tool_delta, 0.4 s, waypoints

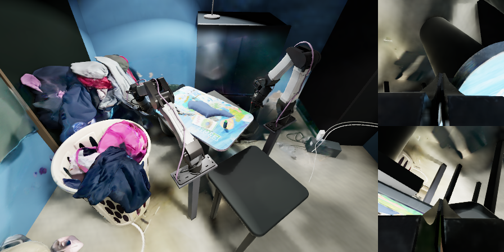R 411 739 923, -39 92 -7, 88 34 -33, 0. L -228 747 914, 9 91 41, 41 -41 82, 0. Camera 722, 0 68 73, 100 -1 0

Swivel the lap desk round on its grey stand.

R447499497504485485500 L480592526482491507500
